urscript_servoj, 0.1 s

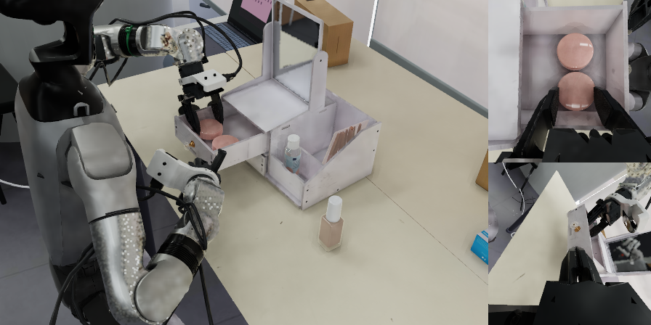R joints 2 -50 19 -37 -18 -15 30, 191 -16 101, 37 88 -30, 57 4 82, 0. L joints -60 64 -41 -20 -28 55 -65, 261 86 95, 3 -52 -86, -100 -8 2, 45. Camera -95 -693 712, 38 67 -64, 87 -49 0
servoj([0.0360, -0.8743, 0.3378, -0.6542, -0.3181, -0.2587, 0.5266]) # right
rq_move(255) # right
servoj([-1.0391, 1.1100, -0.7120, -0.3411, -0.4818, 0.9684, -1.1417]) # left
rq_move(110) # left

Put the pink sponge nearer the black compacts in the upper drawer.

servoj([-1.0368, 1.1065, -0.7141, -0.3454, -0.4781, 0.9656, -1.1300]) # left
rq_move(57) # left
